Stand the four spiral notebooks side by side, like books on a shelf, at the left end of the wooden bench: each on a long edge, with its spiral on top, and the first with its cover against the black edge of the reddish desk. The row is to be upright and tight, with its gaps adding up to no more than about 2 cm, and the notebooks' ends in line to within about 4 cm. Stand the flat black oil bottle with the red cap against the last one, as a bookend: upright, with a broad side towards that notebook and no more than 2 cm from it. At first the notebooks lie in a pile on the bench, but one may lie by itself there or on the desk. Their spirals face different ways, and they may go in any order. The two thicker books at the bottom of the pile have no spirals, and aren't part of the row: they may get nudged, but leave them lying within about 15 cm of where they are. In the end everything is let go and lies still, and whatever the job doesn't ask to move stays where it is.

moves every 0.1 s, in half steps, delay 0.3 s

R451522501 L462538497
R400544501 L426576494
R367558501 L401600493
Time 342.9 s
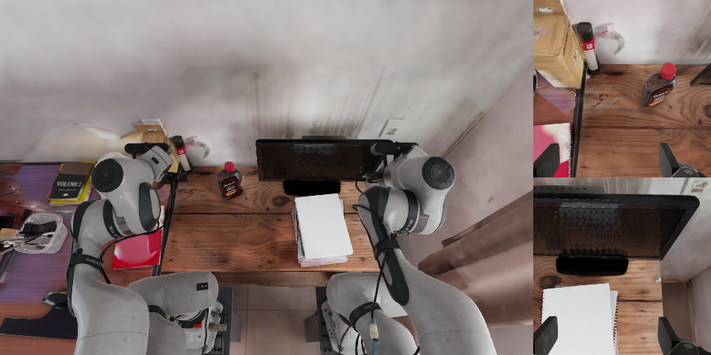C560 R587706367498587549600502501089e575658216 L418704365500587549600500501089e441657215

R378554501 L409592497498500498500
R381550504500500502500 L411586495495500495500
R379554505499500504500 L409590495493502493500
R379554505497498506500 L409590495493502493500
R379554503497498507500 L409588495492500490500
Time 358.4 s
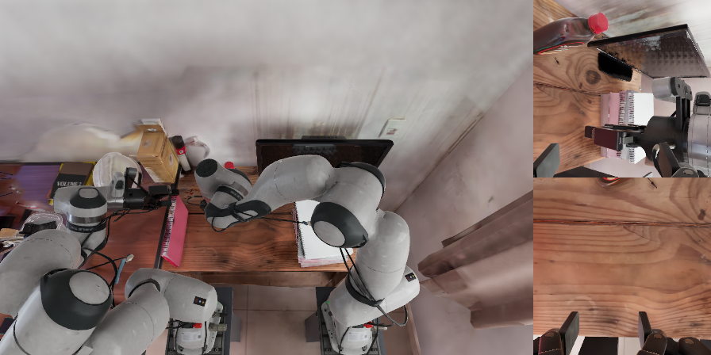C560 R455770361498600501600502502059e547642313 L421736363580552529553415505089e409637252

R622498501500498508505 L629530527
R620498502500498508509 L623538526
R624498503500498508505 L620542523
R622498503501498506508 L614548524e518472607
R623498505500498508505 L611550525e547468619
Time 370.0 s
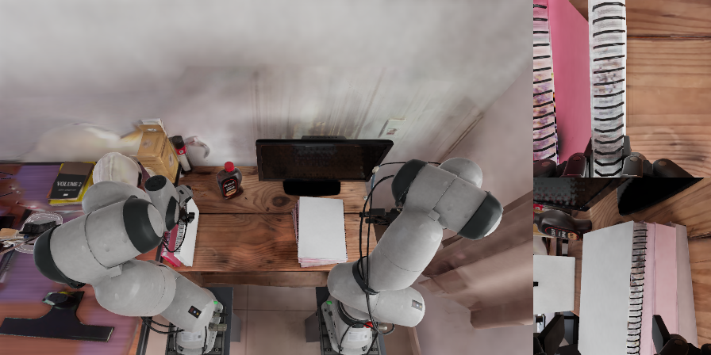C560 R596782362417552519553584500080e598645318 L408789357499600499600501501026e422631289

L499496496
L499470494
L501444496
L505424497
L509430494
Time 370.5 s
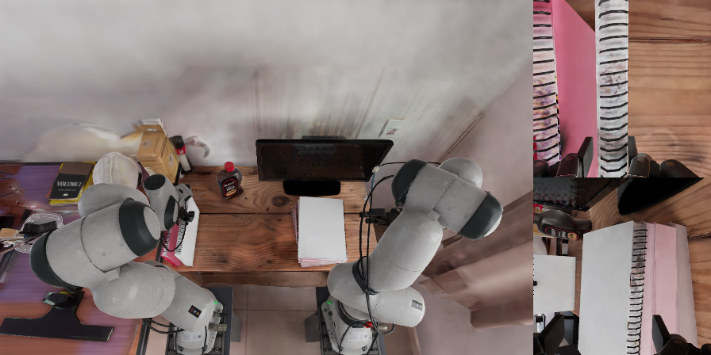C560 R596782362417552519553584500080e598645318 L408787358499600500600501501035e421631285

L560462497497500504507
L595482502497500504507
L628504504498500502512
L629506506500500500507
L629506508501498496512
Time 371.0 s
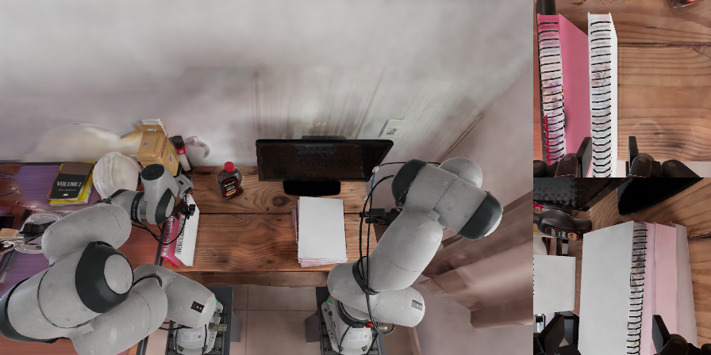C560 R596782362417552519553584500080e598645318 L416772358499600500600501501040e414632266

L629508506501498494507
L629508506501498494512
L629508508501498494507
L631506509502500492512
L629508508502500492507
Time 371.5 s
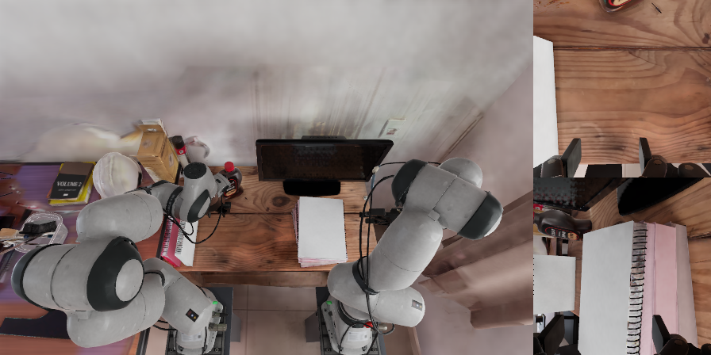C560 R596782362417552519553584500080e598645318 L450772360503600501600497501057e419631274

L629508506501498494512
L631508509501498494507
L630508511502498492511
L628510510502498492506
L625510508502500490509
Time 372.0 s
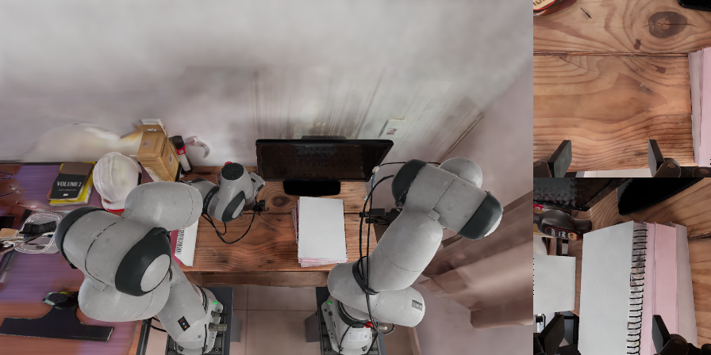C560 R596782362417552519553584500080e598645318 L485773362510599504599490501075e432630285

L625508508503500486500
L617508508506498481505
L613510507506498479500
L613512507506498477500
L615510508507498475500
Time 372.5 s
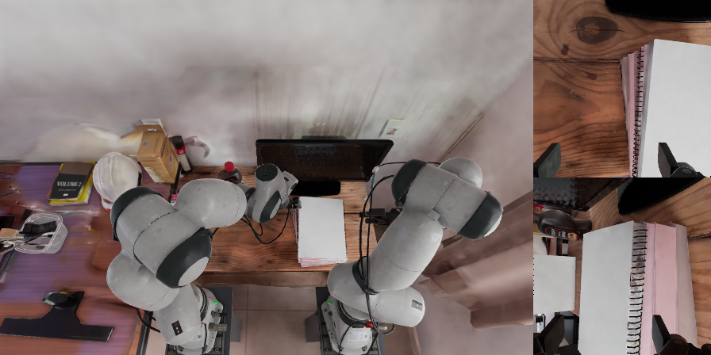C560 R596782362417552519553584500080e598645318 L519773365521597507598479501088e450633292

L564510506505500485500
L514510501
L485506501
L494504497
L499508496
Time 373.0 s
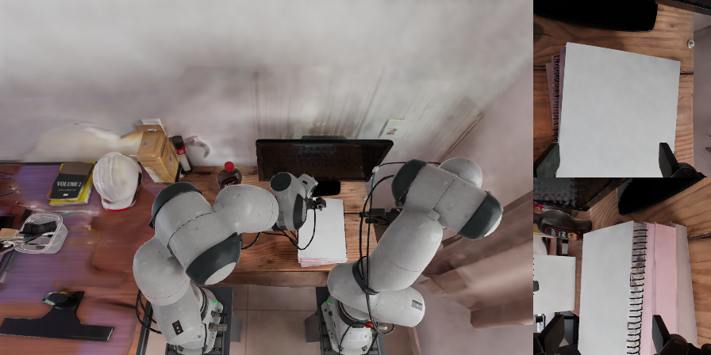C560 R596782362417552519553584500080e598645318 L543774366538592513592462501089e464638296

L498506500
hold
hold
hold
hold
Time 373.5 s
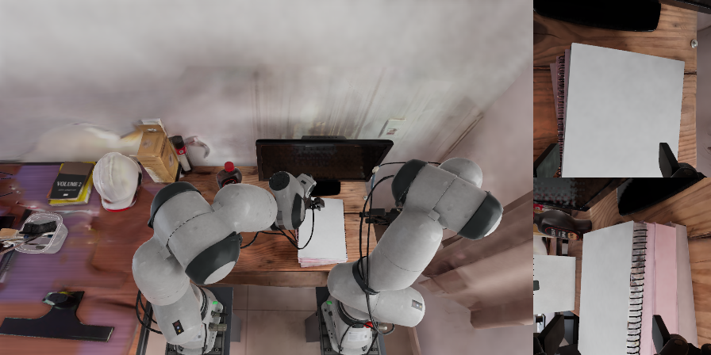C560 R596782362417552519553584500080e599646319 L542774366537592512593462501089e464638297

hold
R483524493496496511500 L498534489494506501500
R468546486492492521500 L494570478485514501500
R463566483491488525500 L494588477484516501500
R468562488494488523500 L501578484488516500500
R469540490494492519500 L507558487493510497500
R471536492495494515500 L505552493
R474526497498496508500 L510534500
R475518503 L516522499
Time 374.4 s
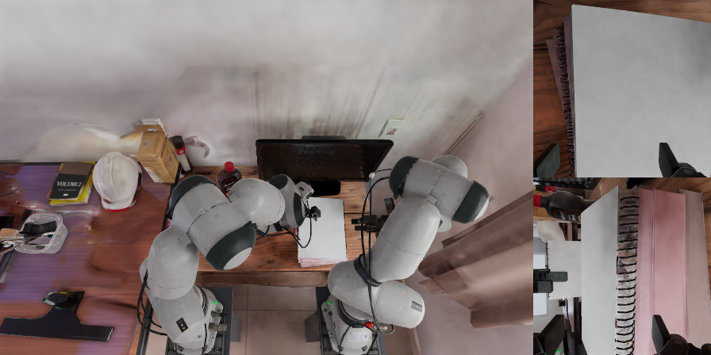C560 R588794358408539510539592498080e604658332 L540792361537593498593463494089e471644304

R487506504 L522506500
R496502501 L522502500
L527500499
L531500498
L537500497
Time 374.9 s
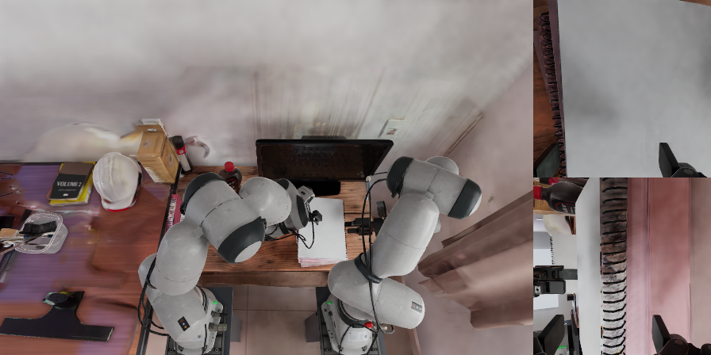C560 R582800358406534507534594497080e606664336 L544799360538593497592462493089e475649308

L541500498
L539498499
L539500499
L525500499
L511500498
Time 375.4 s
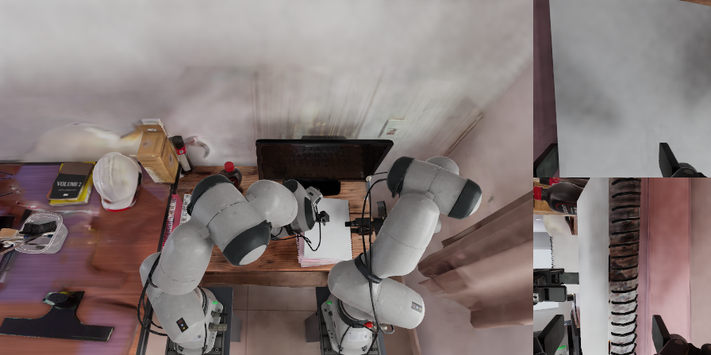C560 R582799358406534507534594497080e606664336 L551799360538593497592462493089e478651308

hold
hold
hold
R500486500500500500481 L469454502
R500474500500500500481 L438410504
R500462498500500500465 L400404499
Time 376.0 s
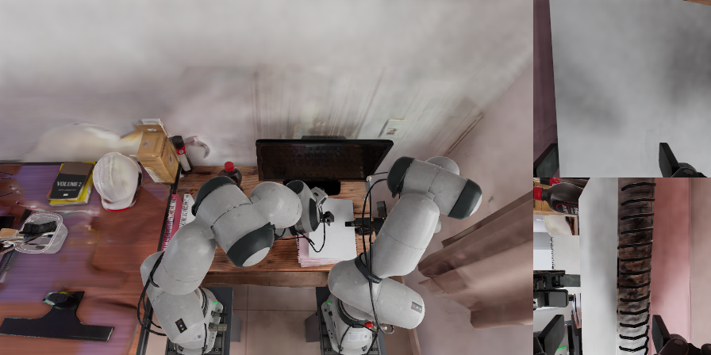C560 R582799358406534507534594498080e606664336 L555799360538593497592462493089e479651307

R499462496500500500474 L385438494
R497462495498500502464 L375478494
R497464495498498502474 L376478497
R496462497500498500465 L372472496
R496464497500500500475 L371474496
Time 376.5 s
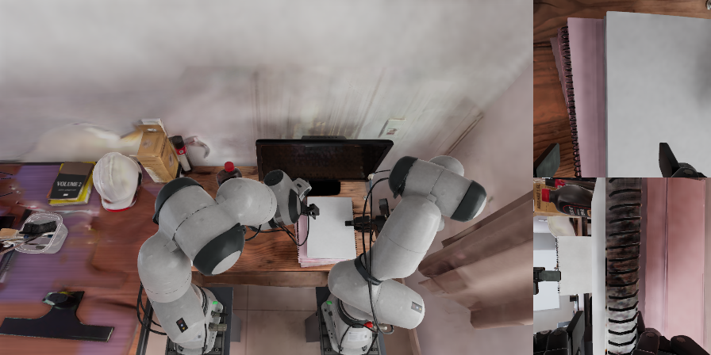C560 R583793358406534508534594498043e605660332 L535783360538593497592462494089e463639299

R496472497499500496475 L371474494
R493474497499500494475 L373474494
R474448499497500475475 L372474496498500498500
R457420500496500456490 L372476496
R435404502494500444490 L371476496
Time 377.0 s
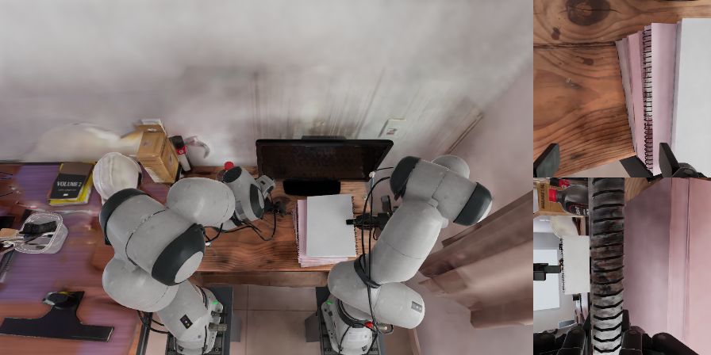C560 R583787358407536507536593498025e601652325 L502777360538593498592462494089e443631290

R421410499496500446490 L372474496500500498500
R409434497496500448490 L372474496
R398442499496502448490 L371476496500500498500
R382442500496502448490 L372476496e487504449
R382446502496502448490 L372474496500500498500e497504461
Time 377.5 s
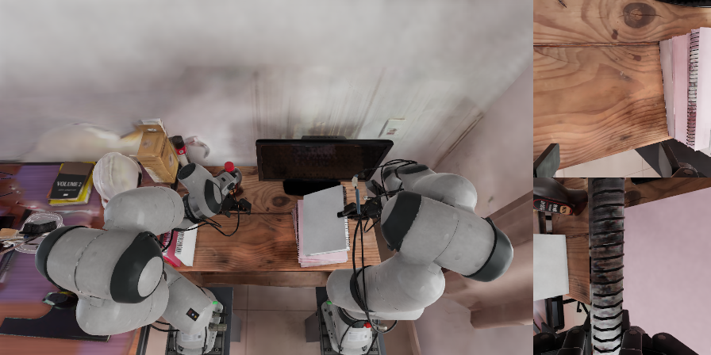C560 R570769359429570505570571495025e582631289 L468770360540592498592460495089e426630277

R383462504496500458490 L372474496498500498500
R383476506498500469490 L372474498
R381498506499502485490 L374476498498500498500
R375512505501502494490 L374478498501500496500
R369522502500502498490 L376480499499500496500
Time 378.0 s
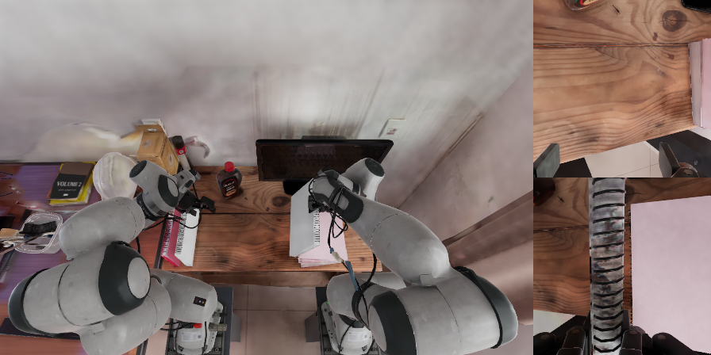C560 R540757359465594502593535494025e571632258 L435764359541591498591459496089e421631267

R371522504 L378478499499498496500
R369518505501500496490 L384476500
R371518504501498494490 L386478501499500496500
R371520504502498492490 L388480499499498494500
R373518504502500492490 L390480501500496492500
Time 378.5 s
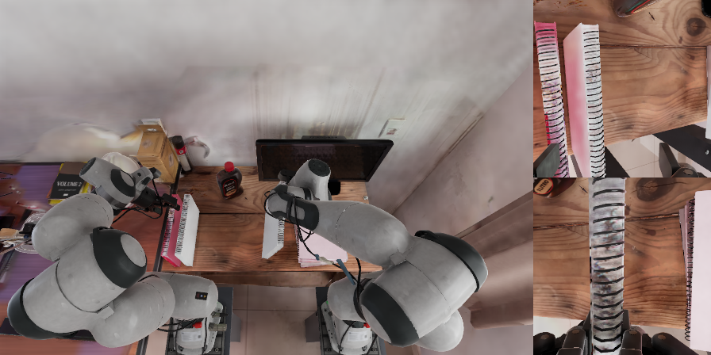C560 R508762358471596501596529494025e566630270 L402758358544590499590456498089e419631271

R373520504502500492490 L392480502500498492500
R372520508502500492490 L394478502500498492500
R372520508502500492490 L438488504
R373518504502498490490 L483496505
R377516503501496486490 L509500504
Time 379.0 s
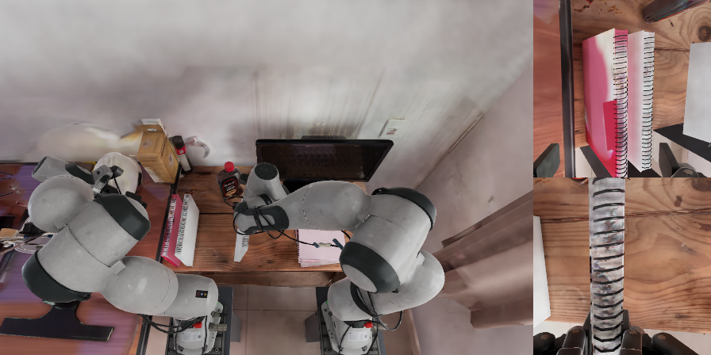C560 R475768357478597500597522495025e557633293 L373753357549587500587451501089e418631287

R381516506501496482490
R386516509502496480490
R391516508502496478490
R406518504501498482490
R418522505501498486490
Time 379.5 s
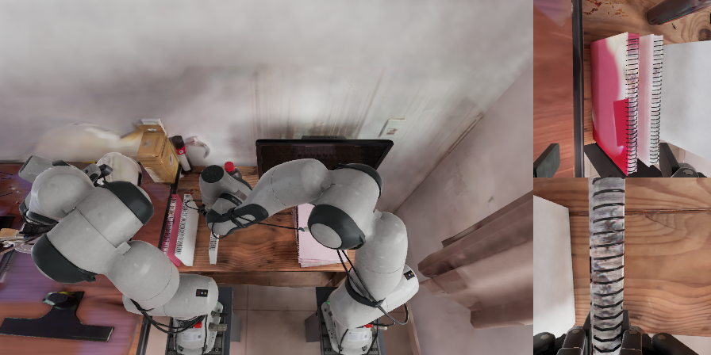C560 R443774357489599499599511499025e542645315 L368752358550587500587450501089e417633295

R444528508501498494490
R458530506
R479526504
R489524502
R494514501
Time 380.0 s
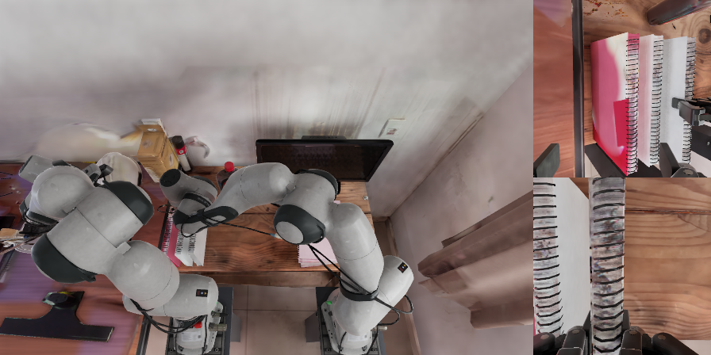C560 R423782357500600499600500501025e525662322 L368752358550587500587450501089e417633295

R495506503
R496502501
R496502501
R496502501
R496496501
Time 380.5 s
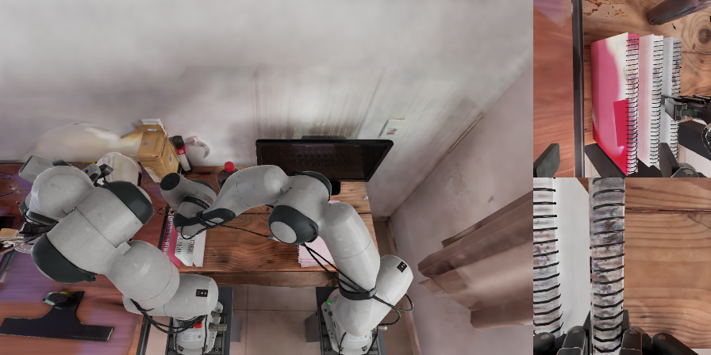C560 R422788357501600499600499501025e522667323 L368752358550587500587450501089e417633295

R498496502
R498496502
R498496502
R498496500
R498496500
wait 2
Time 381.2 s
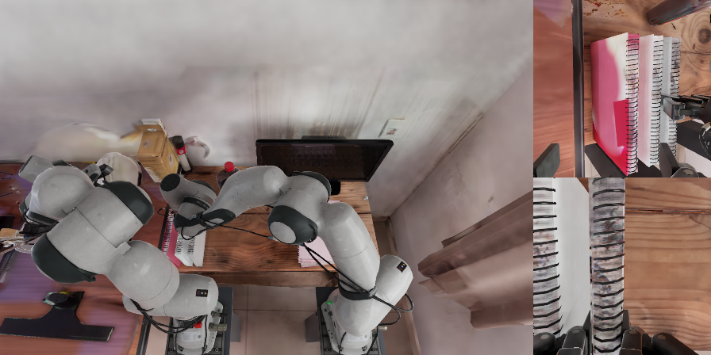C560 R421789357500600499600500501025e522667323 L368752358550587500587450501089e417633295

hold
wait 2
R500498500500500500514
R500496500500500500511
R500494500500500500511
R503498496
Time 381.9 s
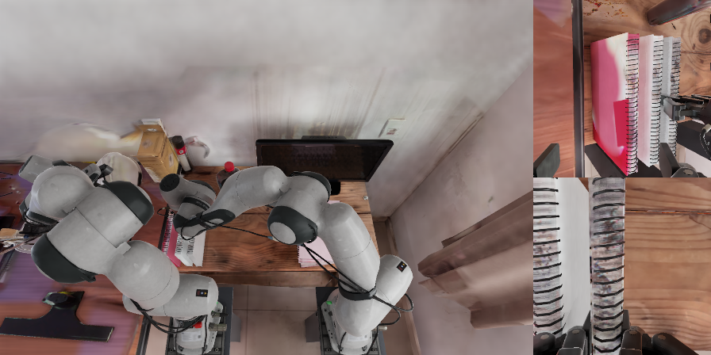C560 R421789357500600500600500501025e522667323 L368752358550587500587450501089e417633295

R503480496
R503454496
R509432496 L553514502
R515434495 L605526504
R555468498498500500505 L636536504
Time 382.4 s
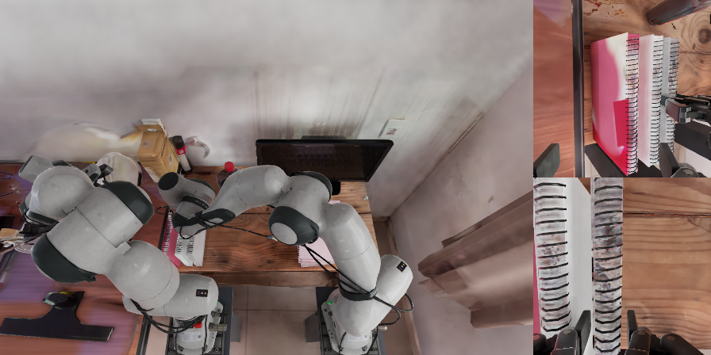C560 R421784358500600501600500501037e523664322 L368752358550587500587450501089e418633293

R591492501498500500505 L624534501
R624510501498500502510 L618532502
R626512502499500504506 L623532505
R630514500499500504510 L623532505502498500500
R629514498499500506505 L623530505
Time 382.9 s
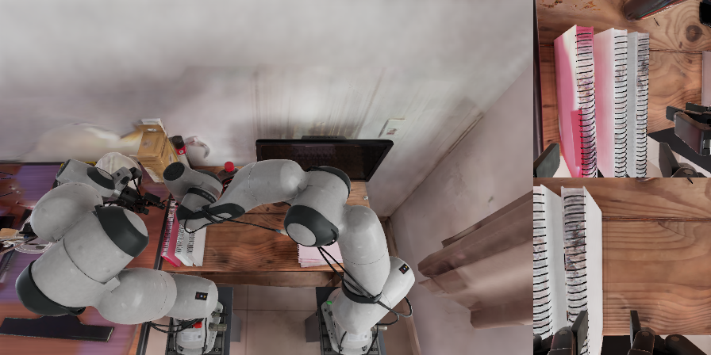C560 R434772359501600501600499501042e533653317 L395758359550586500586450501089e419631279

R629512498498500508510 L623530505501498496495
R628512500500500508505 L625530508501498496495
R628512500502500509510 L622530509500498498494
R626512500502500509505 L623532507
R626512502500500508511 L625532508500498498500
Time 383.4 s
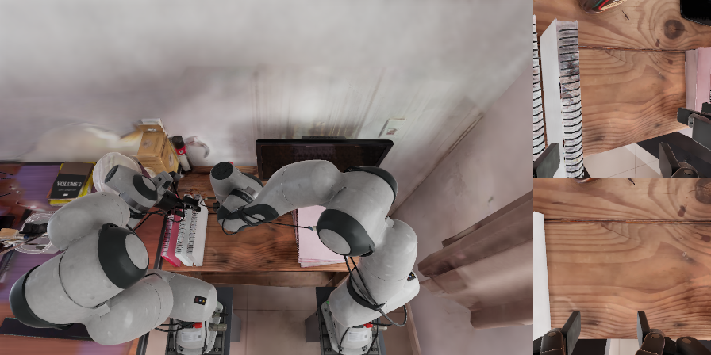C560 R467774361498600501600502500057e550639308 L428766359551586500586449500087e420630273

R626512502500502508506 L623534507
R626512504502502511511 L625534508
R628510502502500509506 L624532510502498498500
R628510502502500509510 L622530511503498493500
R625510506502500509506 L620532511504496489500
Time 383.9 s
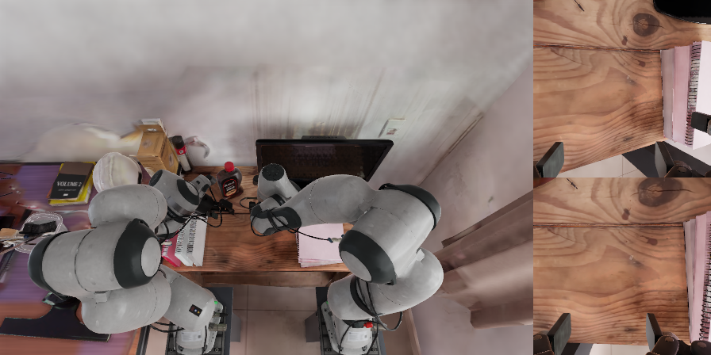C560 R500776362492600503600508499071e560632293 L460774360552585501585448501083e425630281

R625512506502500509509 L616532510506494481500
R626512504502502509500 L616532510509494475500
R621510505504502513506 L612532511511492465500
R619510504505502515500 L608532512513490462500
R615510506506502520500 L606532512514490458500
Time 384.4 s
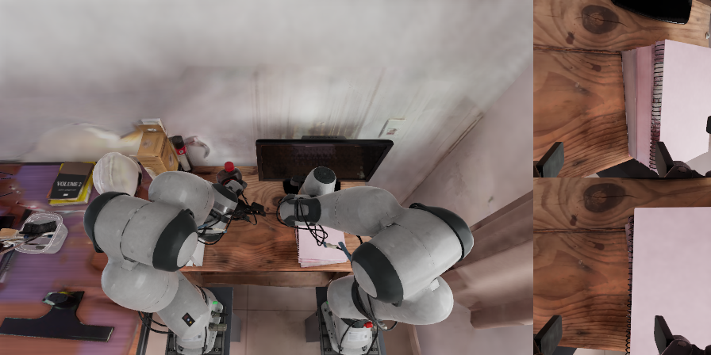C560 R533778363485599505599515498085e566630283 L492781361561579504579439501083e442632296

R611510505506502520500 L606532510514488458500
R609508505506502522500 L561520510509492475500e533536551
R609510505506502522500 L515510507505496493500e504514523
R564508504504502513500 L494490511
R520508500 L499492504
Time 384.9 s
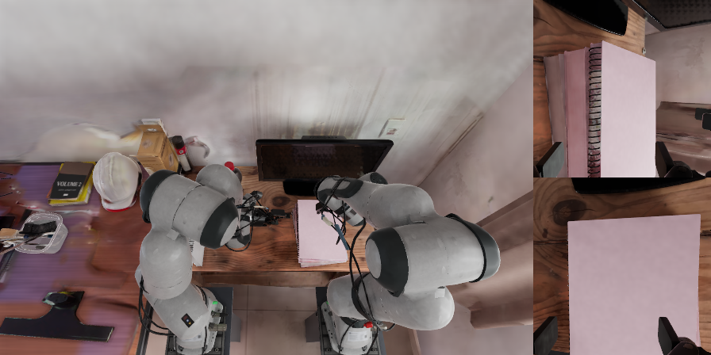C560 R563779365470595511595530497089e574629283 L519789362583554516554416499083e458641310

R486506497 L502506498
R497506495 L501502504
R507504495
R505504497
hold
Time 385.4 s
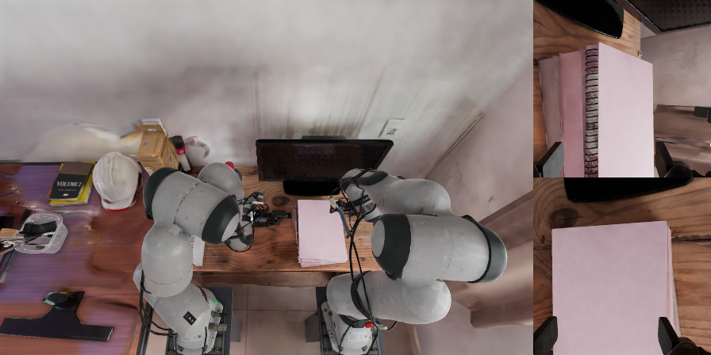C560 R573780366463592513593537497089e577630286 L520789363583552518553415498083e459642312

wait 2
R505536487494496501500 L515524495496508491500
R507568475487494502500 L532546490491518482500
R510588471484494501500 L538566491488522477500
R505580483488494500500 L535562497488520477500
R500562490494496501500 L536542493491516482500
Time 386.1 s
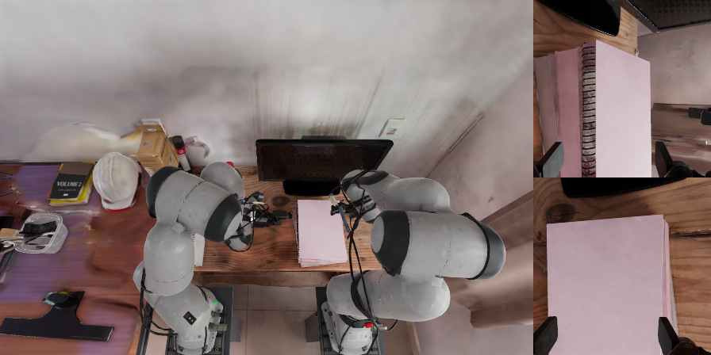C560 R574784363463592510593538497089e577630290 L522791362586549514549413498083e460645316

R497554495496498499500 L534536492494512489500
R491536502 L531524496497506495500
R487524506 L529516497
R481510503 L514506501
R479504502 L506502501
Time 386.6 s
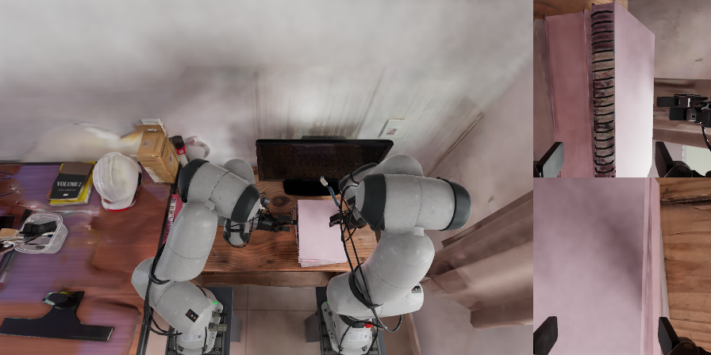C560 R575802359462593500593538497089e575637312 L531804360594535499535406499083e469663332

R471500503
R467500502
R463500501
R457498500
R457498500
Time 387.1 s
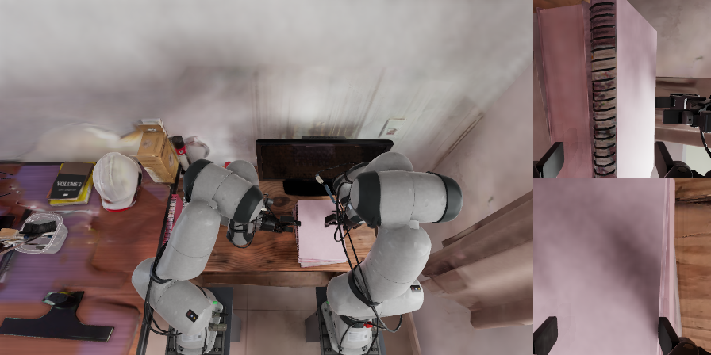C560 R570804359463593501593537498089e573639316 L534806360594535498535406499083e471666333

R457498500
R472498499
R488498498
hold
hold
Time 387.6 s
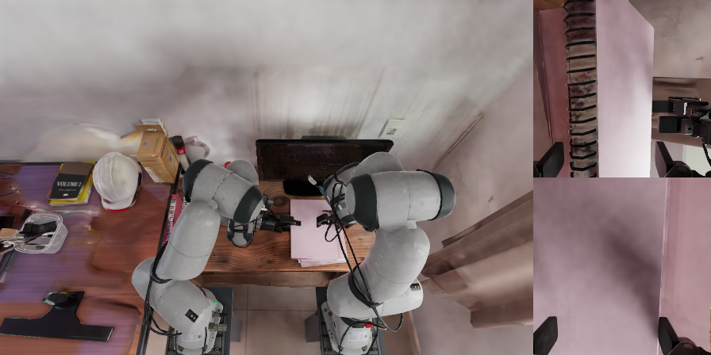C560 R562805360463593501593537498089e570639315 L534806360594535498535406499083e471666333

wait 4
R522462500 L500488500500502500477
R545426498 L500474500500502500477
R556406496502500502490 L498466500500500500461
R546420493500500502490 L498466498500498498470
R535446497498498498473 L502466498500500498460
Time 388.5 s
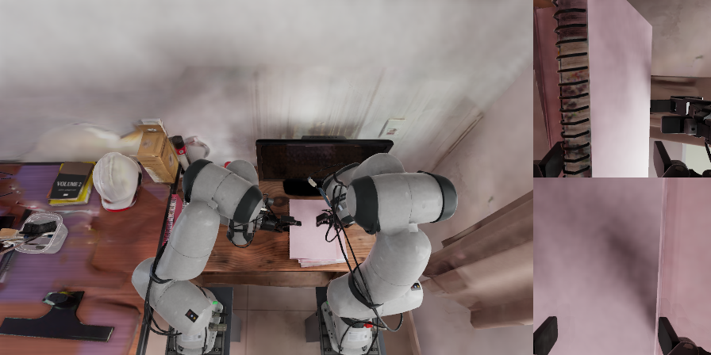C560 R563800360463593501593537498089e571637311 L534804360594535497535406499076e470665332

R528450501498498498481 L504464501500500498469
R525450497498500500463 L502464500500500500460
R527448497498500500474 L502466498500500500469
R516470499500500500483 L502474498500500502473
R504490501500500500493 L504478501499500504474
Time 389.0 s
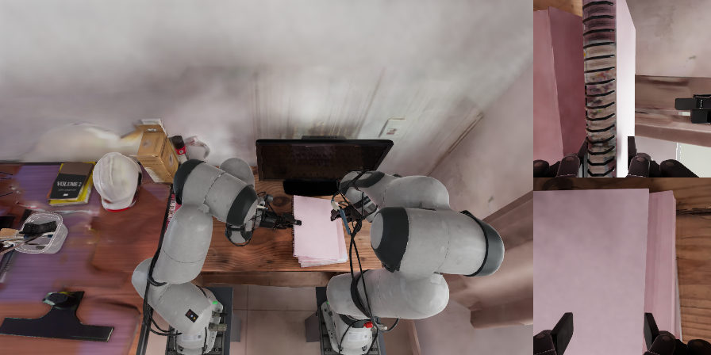C560 R573782359462593501593538498062e577630288 L533796360594535498535406499031e467658328

R500506500 L522452500500500522474
R502504502 L541424500500500541490
R501502504 L549408497502500555490
R501502504 L546414495502500553490
L526436501500500553490
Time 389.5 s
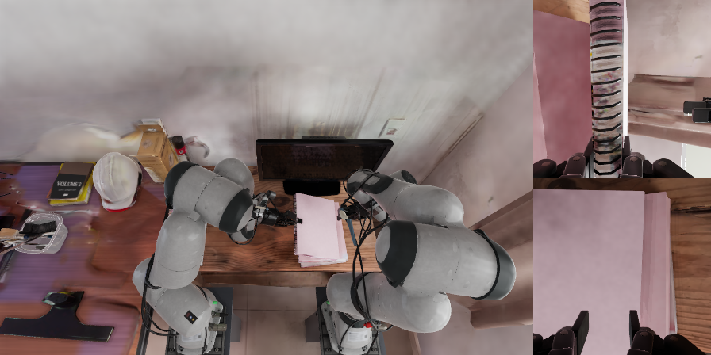C560 R576777358462592500592538498040e578629280 L535789360589546497546411499026e465650319

L518448503500500545490
L515458499498500530490
L507466497497500528490
L504472501499500524490
L508464500501500527490
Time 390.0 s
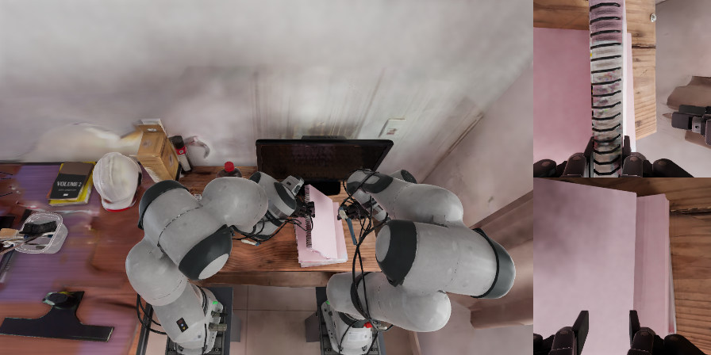C560 R576777359462593500593538498040e578629281 L543771359560580499580440497026e458636296

L506466499501498525490
L476468499501498529490
L449466500498500530490
L405472498499500524490
L382480498499498516490
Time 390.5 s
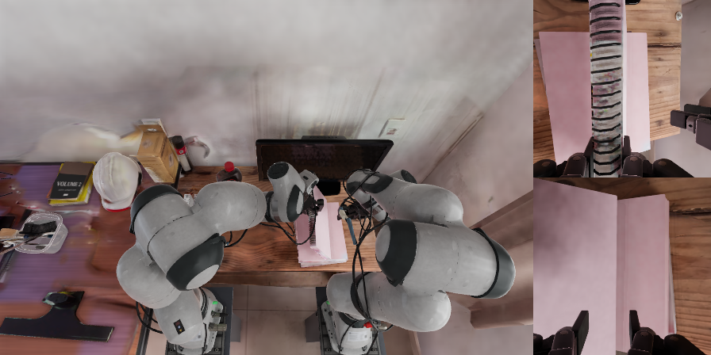C560 R576777359462593501593538498040e578629281 L544764359539592500592461497026e454634292

L367492495500498510490
L367494493500498512490
L374492496500498512490
L372494496500500512490
L372496498500500512490
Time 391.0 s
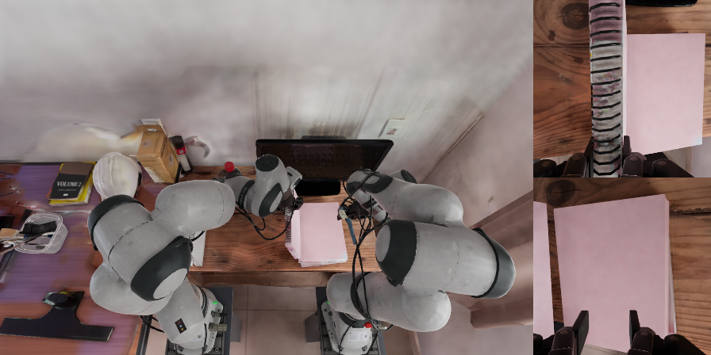C560 R576777359462593501593538498040e578629281 L517761359522598499597478498026e439630285

L374494498500500510490
L374498496500500510490
L374500496500498510490
L382512498500498510490
L388520499500500510490
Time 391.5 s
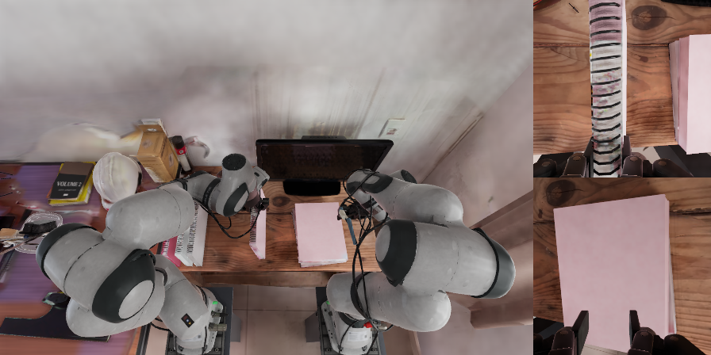C560 R576777359462593501593538498040e578629281 L483760358512599499599488499026e424630274

L400542499500500510490
L409552499500500508490
L418564501501500506490
L420564503501500506490
L432554505
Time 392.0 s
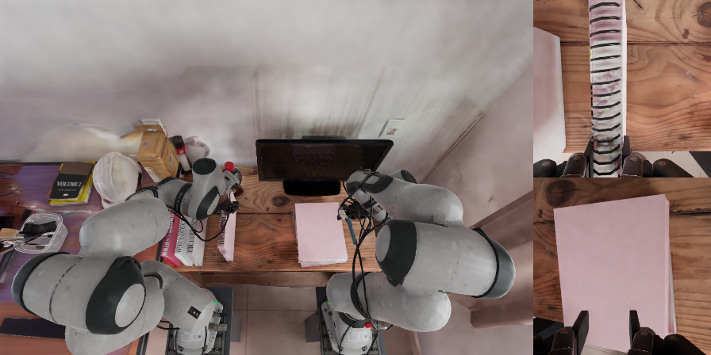C560 R576777359462593501593538498040e578629281 L454767357502600499600498501026e421631268

L440546503
L460538505
L471538503
L489530502
L497524504
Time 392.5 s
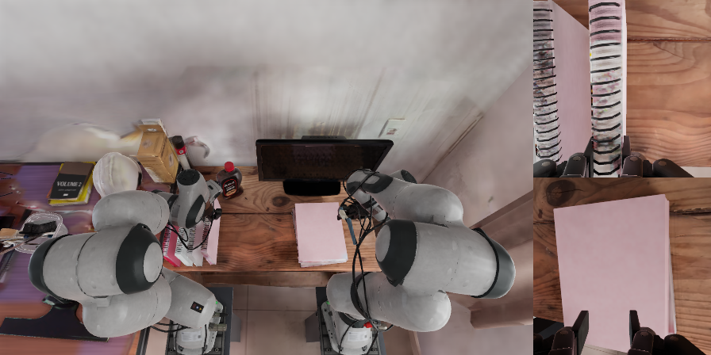C560 R576777359462593501593538498040e578629281 L436781357499600500600501501026e425630279

L502514502
L502508502
L500506502
L501506504
L500504502
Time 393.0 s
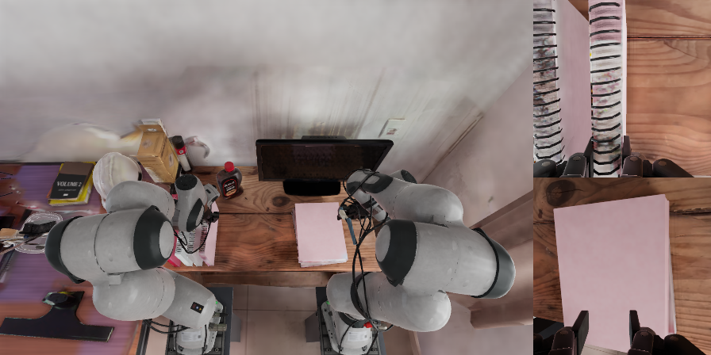C560 R576777359462593501593538498040e578629281 L433788357498600500600502501026e428630288

hold
hold
hold
hold
hold
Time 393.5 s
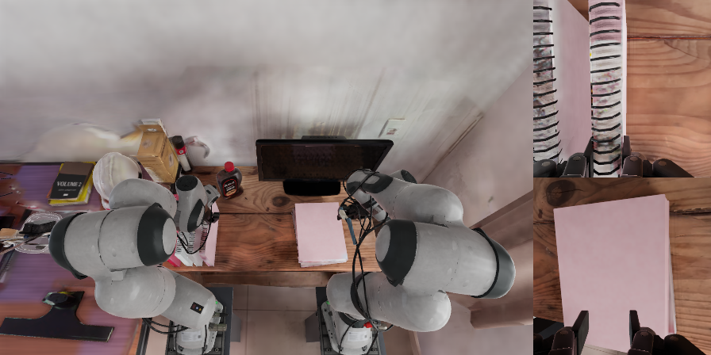C560 R576777359462593501593538498040e578629281 L433789357499600500600501501026e429630289

hold
hold
hold
R449514498500500500495 L500498500500500500514
R398530499500500500495 L500498500500500502510
R366544499500500498491 L500496500500500502510
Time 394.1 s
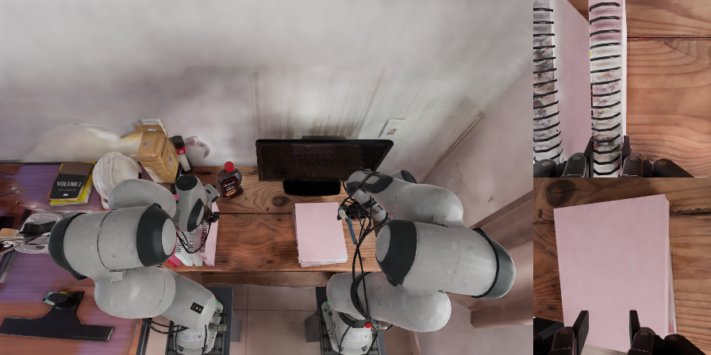C560 R576777359462593501593538498040e577629282 L433789357499600500600501501026e429630289

R376542501500502498495 L498498498
R382536502502502502491 L498476498
R380536501501500504495 L498454498
R378538501501500504490 L500430500
R379538503501500504495 L498430500500498500500
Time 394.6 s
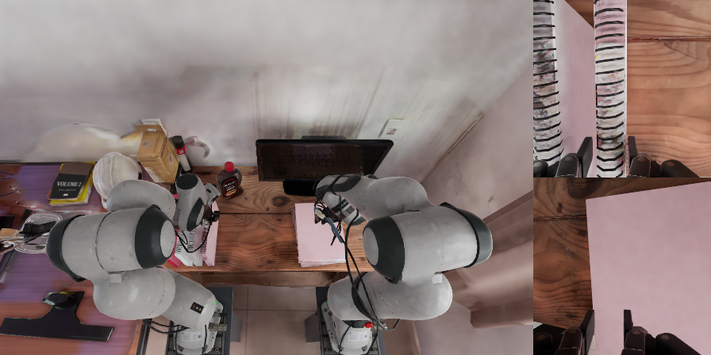C560 R550785358462592500592538498030e572630290 L433787358498600500600502501036e428630286

R377536503501500504491 L512446525500482500506
R378538501501500504495 L524462547500468502506
R377538503501500504491 L539480575498458502512
R379536503501500506495 L545488586498452502507
R377536503501500506492 L544488590498448500514
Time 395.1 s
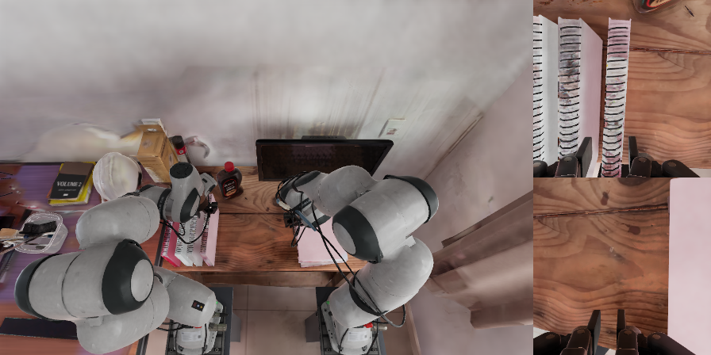C560 R518794358459591500591541499017e558636305 L435771361499600501600501510040e423630271

R377536503501500504495 L542488587498448500508
R379536503501500506492 L544486588500450500514
R381536504501500506500 L542488587500450502507
R387534505502500511500 L544488588498448500514
R389532503502500513500 L544488588498448500508
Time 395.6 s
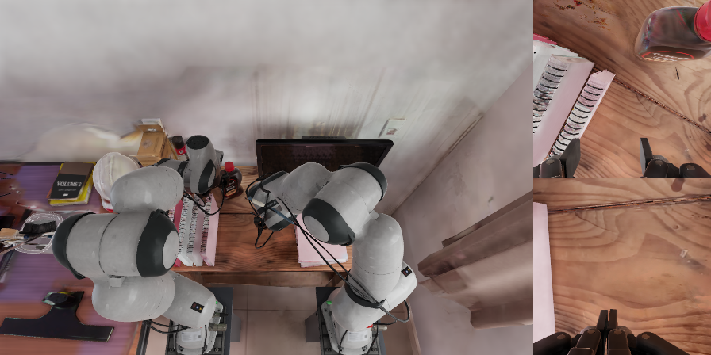C560 R486804357454589500589546500005e543646317 L446766384500600500585500553059e432630288

R396530502500500512500 L542490589498450500514
R404530504500500512500 L544490588500450502508
R420534503500500510498 L544488590500448500514
R436540502500500508498 L542488589498448500508
R456542506 L523496551498472500506
